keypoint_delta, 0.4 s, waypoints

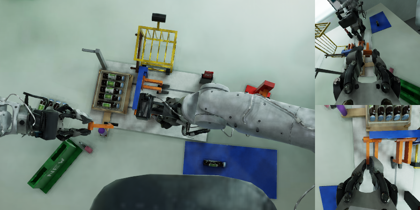R -5 968 207, -59 81 9, 17 1 99, 7. L -190 872 156, 97 23 -5, -13 35 -93, 22. Camera 1028, 0 97 24, 100 0 0

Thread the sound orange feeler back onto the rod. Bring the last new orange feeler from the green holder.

R501500502500500507498500493 L500502499502495512498505486
